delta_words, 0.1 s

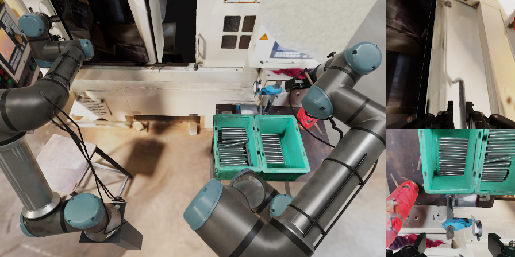R 390 630 572, -2 88 48, -100 -1 -2, 88. L -672 646 1005, -33 46 82, -93 -1 -37, 20. Camera 1044, 1 84 54, 100 -1 0

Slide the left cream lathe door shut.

L right 71 up 2 away 1 cw 4 close 1
